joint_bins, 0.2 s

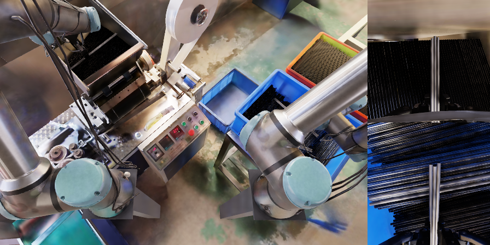R joints 29 -42 134 -181 -78 -92, 359 -536 225, 17 11 -98, -52 85 0, 13. L joints 100 -56 99 -136 -96 58, 613 487 421, 8 -9 -99, 75 66 0, 20. Camera -100 17 1191, 43 2 -90, 1 -100 -2

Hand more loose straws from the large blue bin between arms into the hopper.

127 121 130 133 128 127 40 127 123 126 136 130 128 59
